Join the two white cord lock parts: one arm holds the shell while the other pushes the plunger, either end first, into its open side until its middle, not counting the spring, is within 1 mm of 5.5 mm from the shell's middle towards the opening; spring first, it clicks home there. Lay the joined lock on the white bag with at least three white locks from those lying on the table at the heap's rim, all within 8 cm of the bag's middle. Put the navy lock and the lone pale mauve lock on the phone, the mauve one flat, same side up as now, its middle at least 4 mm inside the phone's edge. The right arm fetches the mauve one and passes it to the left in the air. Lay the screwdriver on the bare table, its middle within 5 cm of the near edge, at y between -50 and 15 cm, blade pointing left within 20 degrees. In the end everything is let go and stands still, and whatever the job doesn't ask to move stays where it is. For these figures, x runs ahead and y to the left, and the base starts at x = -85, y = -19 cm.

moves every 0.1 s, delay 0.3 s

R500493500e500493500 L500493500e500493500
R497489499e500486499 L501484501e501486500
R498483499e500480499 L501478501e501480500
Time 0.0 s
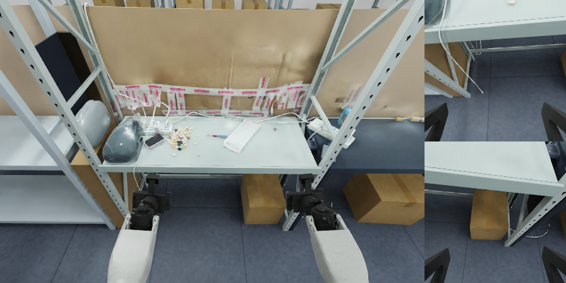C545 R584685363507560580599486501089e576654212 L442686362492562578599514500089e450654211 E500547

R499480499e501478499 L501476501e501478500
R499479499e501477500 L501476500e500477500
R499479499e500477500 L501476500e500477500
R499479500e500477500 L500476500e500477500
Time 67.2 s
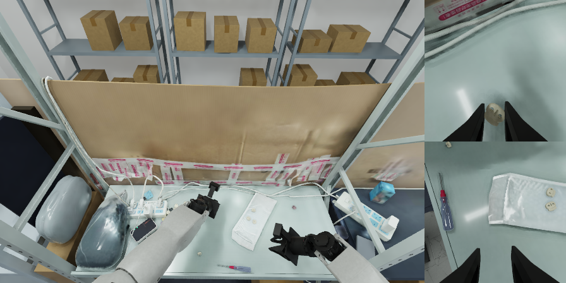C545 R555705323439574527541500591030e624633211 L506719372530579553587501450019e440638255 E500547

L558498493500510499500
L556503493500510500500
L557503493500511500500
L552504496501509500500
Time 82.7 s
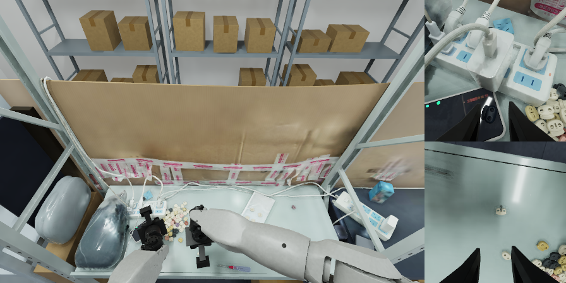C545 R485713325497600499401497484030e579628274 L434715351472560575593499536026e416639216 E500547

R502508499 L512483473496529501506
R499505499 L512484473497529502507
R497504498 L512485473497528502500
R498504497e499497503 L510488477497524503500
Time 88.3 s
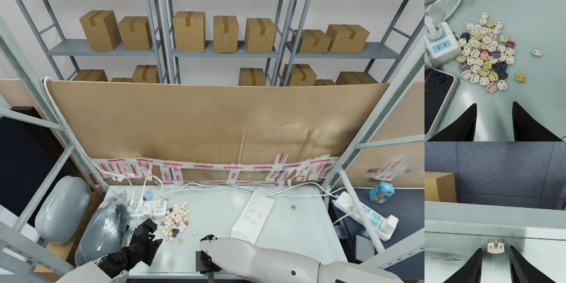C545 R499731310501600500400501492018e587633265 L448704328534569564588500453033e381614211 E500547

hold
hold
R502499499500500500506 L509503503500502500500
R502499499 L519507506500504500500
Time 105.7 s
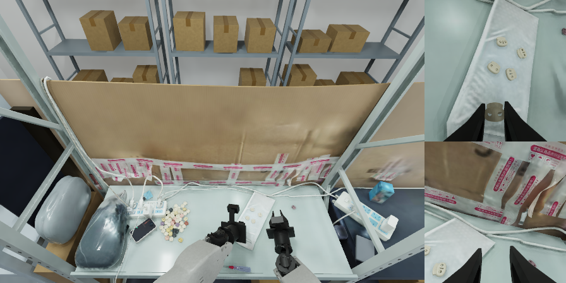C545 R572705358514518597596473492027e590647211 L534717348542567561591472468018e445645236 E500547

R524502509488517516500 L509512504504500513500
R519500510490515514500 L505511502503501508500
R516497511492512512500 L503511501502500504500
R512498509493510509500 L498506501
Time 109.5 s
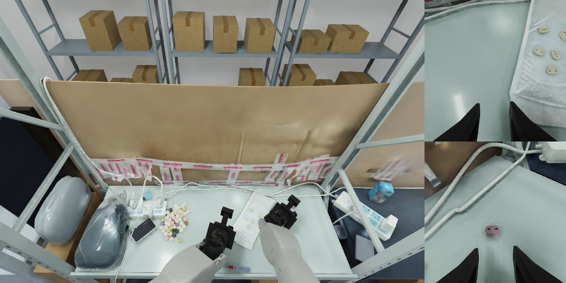C545 R592723369566550556565500424033e558644242 L513708343524570567594501466028e428642230 E500547

R502496502
R502496503
R502497502
R501497501
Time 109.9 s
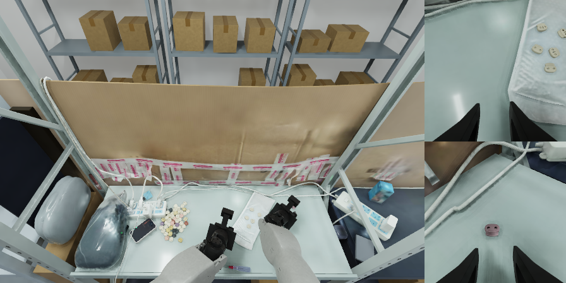C545 R592724369566550556565500424033e558644243 L513709342524571567594501466028e428642230 E500547

R501498501
hold
hold
R501498500
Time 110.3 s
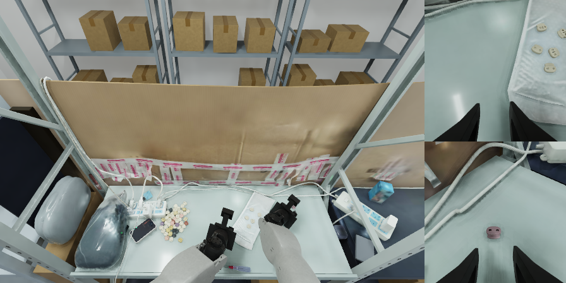C545 R592723370566550556565501424033e558644244 L513709342524571567594501466028e428642230 E500547

hold
R507503506
R512506511
R512503510
R511499510
R507502509
R507504508
R507502506
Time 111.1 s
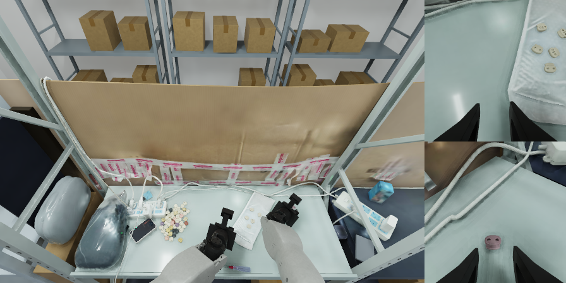C545 R596724373566549557565500424033e559642249 L513709342524571567594501466028e428642230 E500547

R505503504
R503505502
R501506501
R501505500
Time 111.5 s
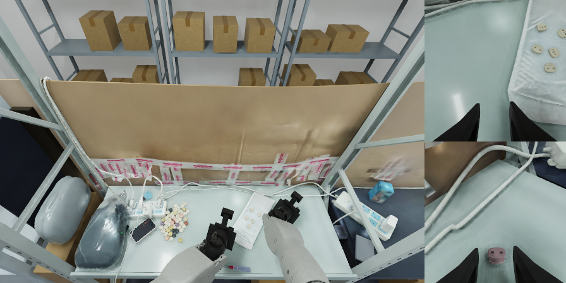C545 R598726376566549557565500424033e560641253 L513709342524571567594501466028e428642230 E500547

R501505500
R501503500
hold
hold
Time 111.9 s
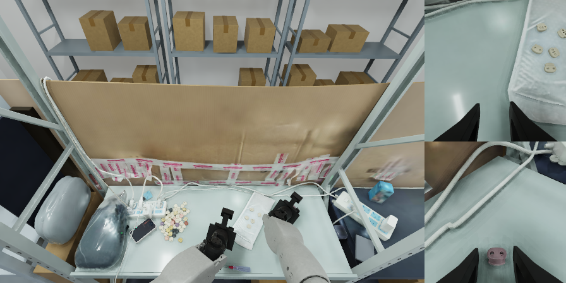C545 R598728376566549557565500424033e560640255 L513709342524571567594501466028e428642230 E500547

hold
hold
R500501500
hold
hold
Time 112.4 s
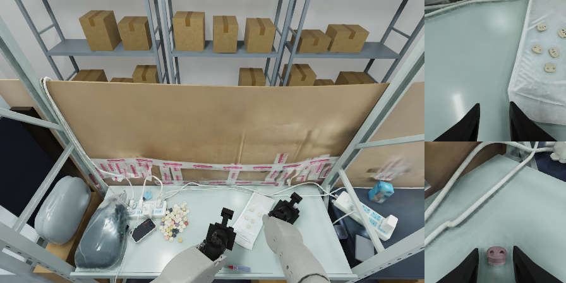C545 R598729376566549557565500424033e560639256 L513709342524571567594501466028e428642230 E500547

R500499499499500500478
R500499499499500500478
R500500499500500500488
R500499500500500500494
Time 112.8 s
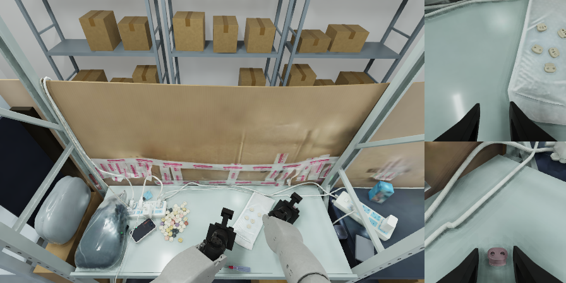C545 R598729376566549557565501424024e560639257 L513709342524571567594501466028e428642230 E500547

R500499500500500500494
R500499499500500500494
R500499500500500500504 L496497500503507499500
L492495499506513497500
R499491500500497500500 L481494500510519497500
R498483499500495500500 L472493505512521496500
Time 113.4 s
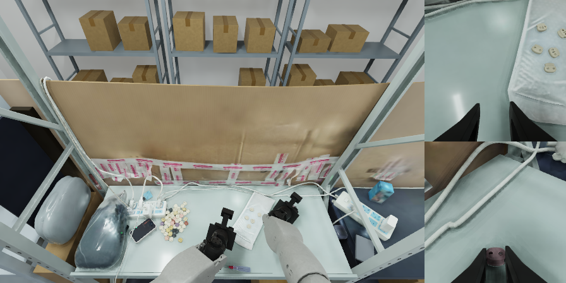C545 R598729377566549557565501424018e561639256 L515708341528570566593498462028e425641230 E500547

R490480493502488498500 L469490508513522495500
R480484487502481497500 L470490507512522494500
R470489479502475497500 L474490505511523492500
R468491475502474497500 L475492503510524491500
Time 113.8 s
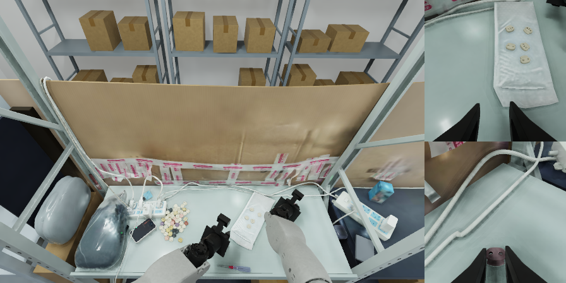C545 R597722378562548562570503429018e563642248 L511706338554557562577497436028e412635232 E500547

R468490475503473496500e533508447 L475492504509523490500
R468488478504473496500e536504455 L476491505508523490500
R469488479504473497500 L478490504507523489500
R470486481504473498500 L479490504506523489500
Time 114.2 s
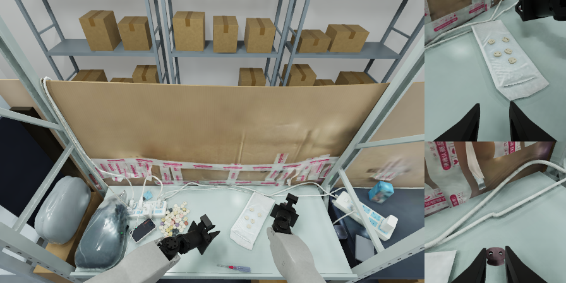C545 R582718371536543583591502459018e571647229 L502703337580540545550498413028e403628237 E500547

R469486482504473498500 L483491505504519489505
R469486482505473498500 L488492506503517490505
R466487481505473499500 L493492504502514492500
R466486482505473500500 L495493505502511493500
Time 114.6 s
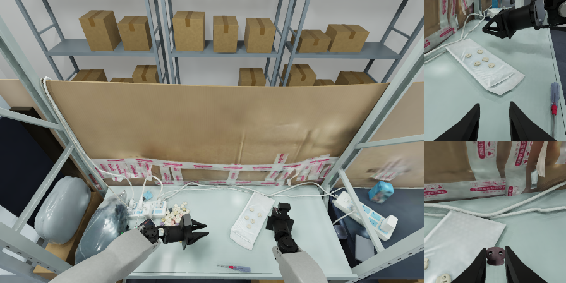C545 R568713364502538593600502497018e584648216 L493700336596523518519498402029e404626244 E500547

R467488482505473500500 L501495505502506496500
R467488483505473500500 L509497505501503498500
R466488483504473500500 L510498503
R465485486505473501500 L510497502
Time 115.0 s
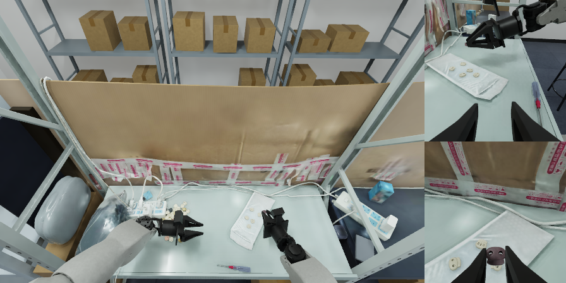C545 R552708357465530589593502536018e595646213 L491698335599513502502498400031e409627251 E500547

R465483488505473502500 L506499502
R465485488505473502500 L504499502
R465487487504473503500 L505499501
R466488487503473503500 L504499502
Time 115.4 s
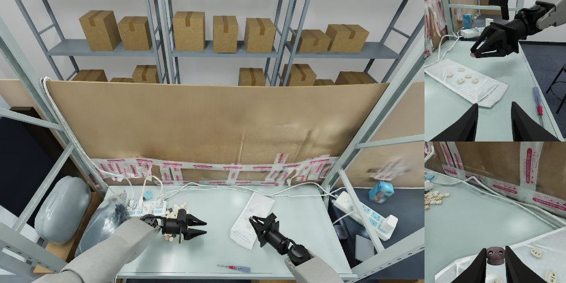C545 R536704348433524570572502569018e603643217 L495698336599511500501499400031e412628252 E500547

R465487489503474504500 L504499501e505503498
R464486490503474504500e486499533 L503499502e504503497
R466488493503477504500e481499532 L502498502
R464489494502479504500 L501501498
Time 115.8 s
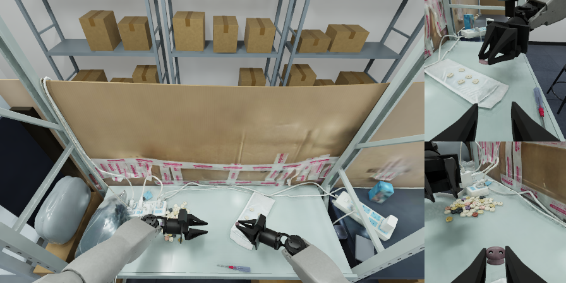C545 R521700339410519539539501592018e603642227 L496698336599512500500499400031e412628252 E500547

R468491495501482503500 L500502497
R473492499501486503500 L500501498
R477495502501491502500
R477498503501495502500
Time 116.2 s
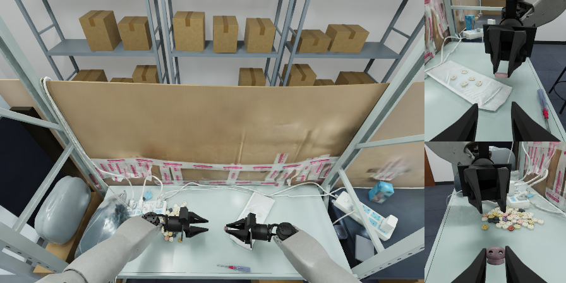C545 R510698334401514509509501600018e598641238 L496697337599512501501500400031e413629252 E500547

R484498501501497501500
R491498499
R497498499
R498499499
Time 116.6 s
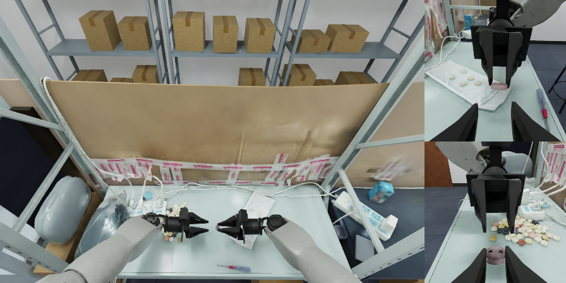C545 R503697336401512501501500600018e593641245 L496697337599512501501500400031e413629252 E500547

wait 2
L503498499
L506498498
L508497497
L507497497
L508497498
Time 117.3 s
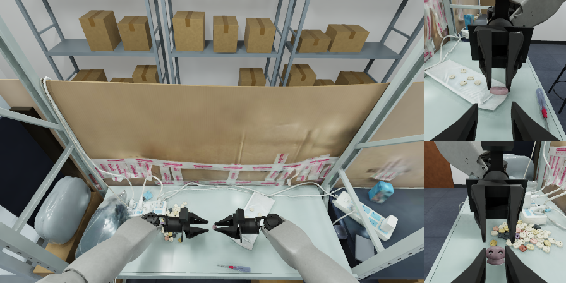C545 R502696336401511501500499600018e591641246 L496697337599512501501500400031e413629252 E500547

L508498499
L508499499
L506498499
L503498500
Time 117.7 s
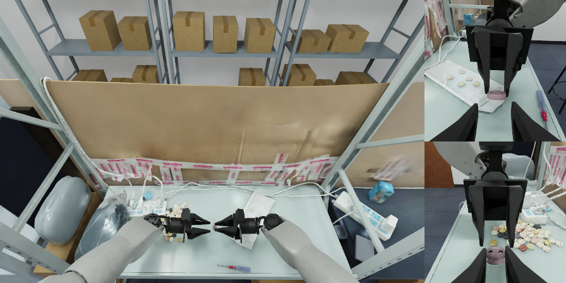C545 R502696336401511500500499600018e591641246 L498697337599513501501499400031e413629252 E500547

L501498500
hold
hold
hold
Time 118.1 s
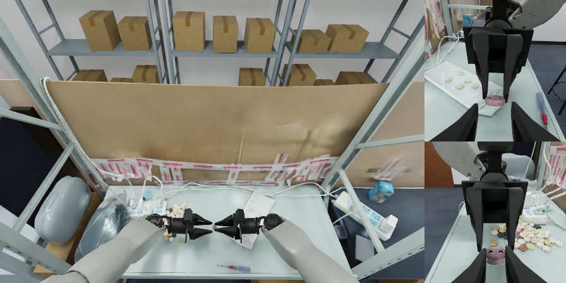C545 R502697336401511500500499600018e591641246 L500697336599512501501500400031e414629252 E500547

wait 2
L502498500500500500491
L504498500500500500491
L504498500500500500491
L503499500
L505499499
L506499499
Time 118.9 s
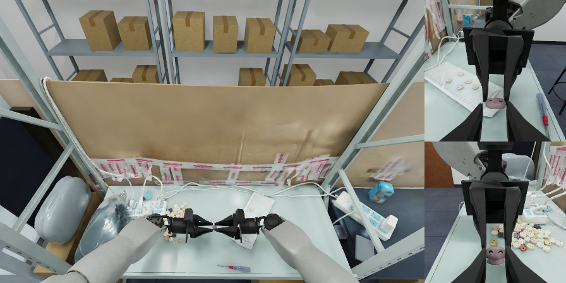C545 R502697336401511500500499600018e591641246 L501697336599512501501500400021e414630252 E500547

L506499499500500500494
L505498500500500500494
L504498500
L503497500
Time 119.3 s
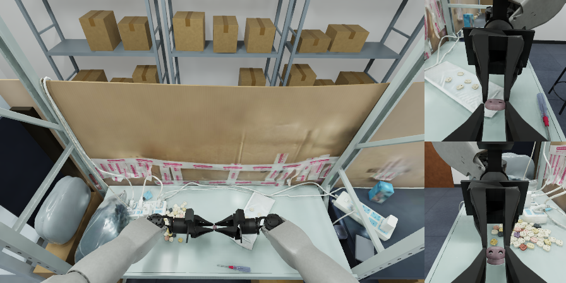C545 R502697336401512501501500600018e591641246 L501697336599513501501500400018e414630252 E500547

L503497500
L503497500500500499506
L503498500
L503498500
L502498500
L501498500
L501498500
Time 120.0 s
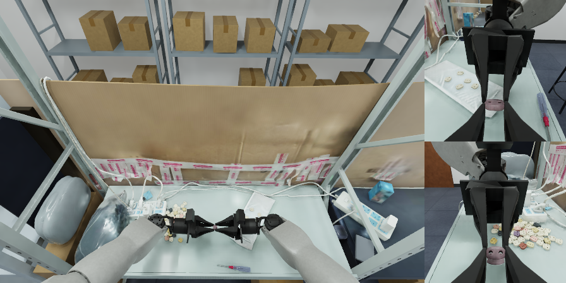C545 R503697336401512501501500600018e592641246 L502698336599513501501499400018e414630252 E500547

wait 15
R500499500500500500514
R500499500500500500513
R500499500500500500509
R501499501 L495502501
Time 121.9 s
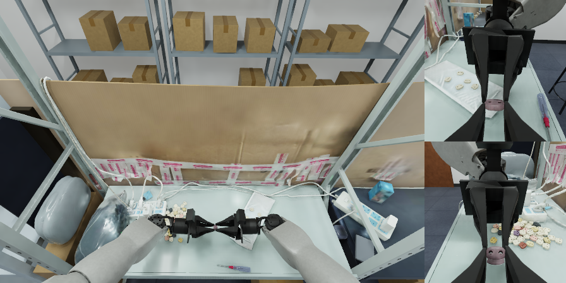C545 R503697336401512501501500600021e592641246 L502698336599513501501499400017e415630252 E500547

R502499501 L492503501
R502499501 L495501501
R511498500 L497500501
R521497500 L497499501
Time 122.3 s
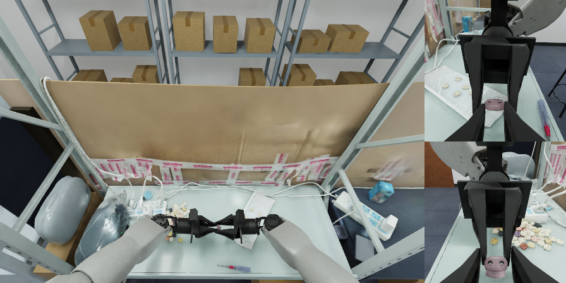C545 R502697335401512500500500600029e592641245 L505696336599511501501500400017e416630252 E500547

R535497499500504498500 L490499501500498501500
R550499500499508495500 L483499501500496501500
R560503497498512492500 L475503500500489502500
R562505494498514490500 L473505500500483503500
R563506492498514490500 L468509495498478503500
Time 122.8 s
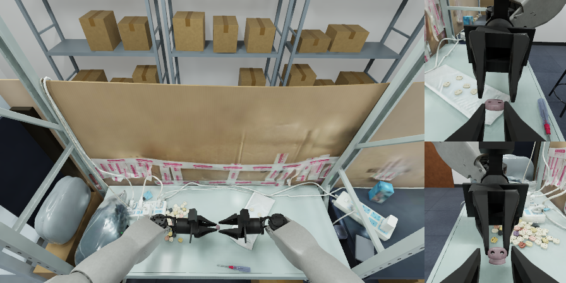C545 R511694336401513504504499600029e599640241 L502697336599512502503500400017e413630250 E500547

R561506490497513490500 L465512493497475504500
R561506492497514490500 L464514490497474504500
R560505492497514490500 L464513491497475504500
R556505491496513491500e526487468 L465511493497474503500
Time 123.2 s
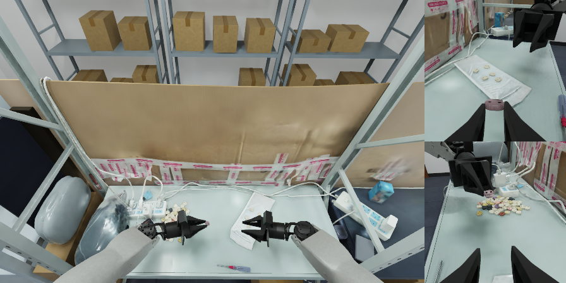C545 R534696336406525524525500597029e615637229 L490698340593515534535501406017e404628239 E500547

R552505492496512492500e521488471 L466511494497474503500
R541505493497510494500 L468511493497475502500
R500500500500500500500 L500500500500500500500
R500500500500500500500 L500500500500500500500
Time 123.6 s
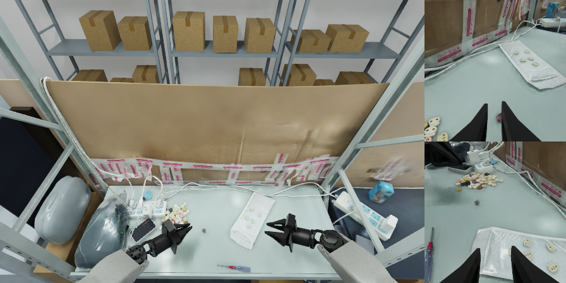C545 R557696336417536541544499590029e625633219 L475702340572521567568501427013e397627227 E500547

R500497504 L494494512502495501500
R504497501 L492493508501495500500
R505501499 L504499497
R504501499 L503501496
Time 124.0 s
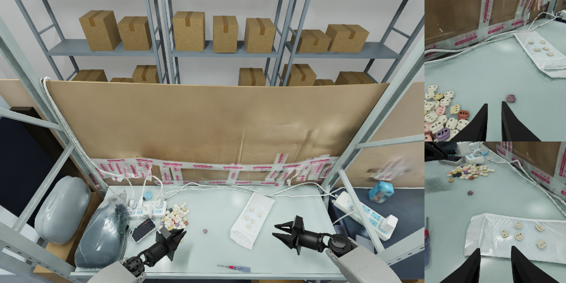C545 R558697335418537542546499589029e627632216 L470703341564522574575502434013e396627222 E500547

R503500499 L502500498
R502500500 L502499498
L502499499
hold
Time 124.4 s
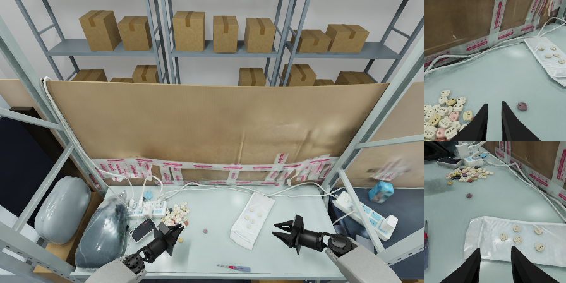C545 R559697335418538543546499589029e627632216 L470703340565522573575502433013e396627222 E500547

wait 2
R490501500500502499500
R481504500499504499500
R463510499499506498500
R447513498498507499500
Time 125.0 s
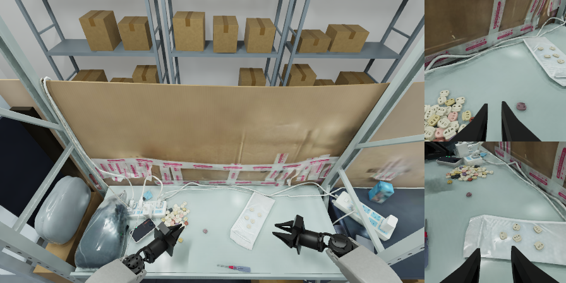C545 R560698336419539544548499588029e626632216 L471703340565522573574502433013e396627222 E500547

R435515496497508499500
R435514497498509499500
R439513500498509499500
R440513500498509499500
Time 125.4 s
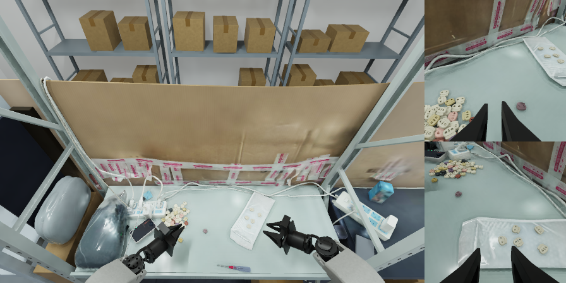C545 R545703336427544552557499582029e618636214 L471703340565522573574502433013e396627222 E500547

R439513500498509499500
R438513500497510499500
R443513501497509499500
R447512502498508500500
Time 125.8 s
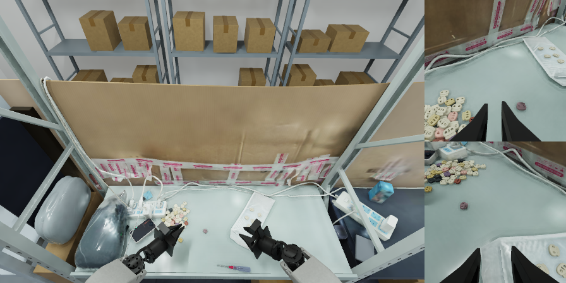C545 R524710336436548560568498573029e602643213 L471703340565522573574502433013e396627222 E500547

R459513505498506500500e455507504
R467513506498505500500e460505506
R480511509499505500500
R487509509500503500500
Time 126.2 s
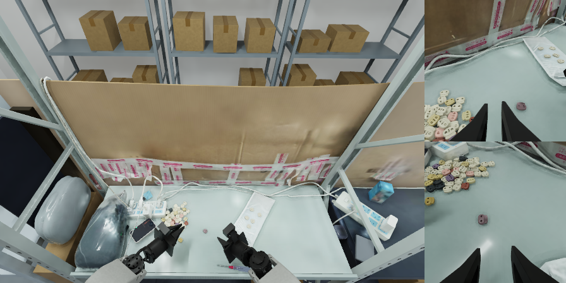C545 R504717335444552564575500566029e586648213 L471703340565522573574502433013e396627222 E500547

R493505507
R496503506
R495500505
R496500505
